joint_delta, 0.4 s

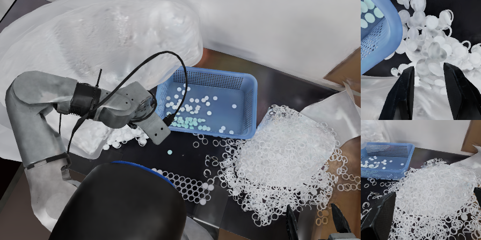R joints 18 -15 -71 -40 21 45 82, 163 -284 180, 89 35 -28, 36 -93 -1, 82. L joints -103 62 -106 -32 -19 51 -61, 241 144 80, 3 14 -99, -92 39 2, 27. Camera 62 -41 753, 31 11 -94, 35 -94 0

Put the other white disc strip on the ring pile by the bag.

L557472522564467546544493
